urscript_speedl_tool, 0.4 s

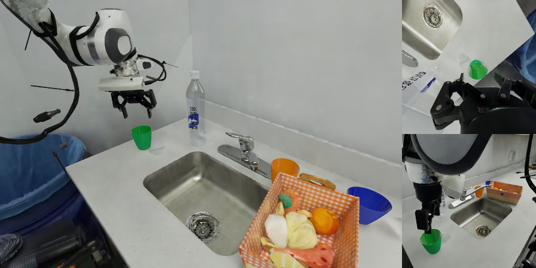R -242 321 713, 2 100 9, -100 1 6, 88. Camera 614, -1 49 87, 100 3 0

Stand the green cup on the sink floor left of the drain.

speedl(in_tool([-0.001, 0.004, 0.051, -0.01, -0.01, 0.00]), a=5)
rq_move(1)
